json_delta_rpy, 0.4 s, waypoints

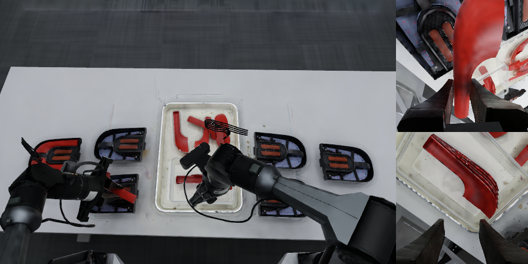R 189 -36 121, 4 4 -100, 64 -77 0, 43. L 182 224 131, 14 -46 -88, 86 -38 33, 20. Camera 1 -2 856, 43 1 -90, 0 -100 -2

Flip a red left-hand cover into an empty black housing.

{"right": {"position": {"x": 7.4, "y": 2.1, "z": -8.1}, "rotation": {"roll": -9.3, "pitch": -3.3, "yaw": 18.2}, "grip": 0.44}, "left": {"position": {"x": -18.2, "y": 22.7, "z": -18.8}, "rotation": {"roll": 3.1, "pitch": 13.8, "yaw": 15.9}, "grip": 0.00}}
